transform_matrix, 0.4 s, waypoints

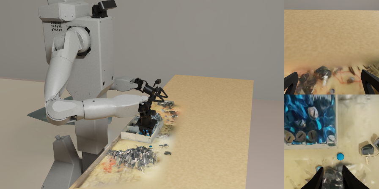R 470 -196 75, 1 27 -96, 100 -2 0, 27. L 437 236 131, 92 -2 -38, -2 -100 2, 89. Camera 973 -1651 874, -33 88 -34, 94 35 0
right matrix: 0.020 1.000 0.006 0.470 0.963 -0.021 0.267 -0.196 0.268 0.001 -0.964 0.075; gripper: 0.027
left matrix: 0.380 -0.015 0.925 0.437 0.010 -1.000 -0.021 0.236 0.925 0.017 -0.380 0.131; gripper: 0.089

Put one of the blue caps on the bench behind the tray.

right matrix: -0.029 1.000 -0.010 0.444 0.964 0.031 0.263 -0.221 0.263 -0.002 -0.965 0.058; gripper: 0.028
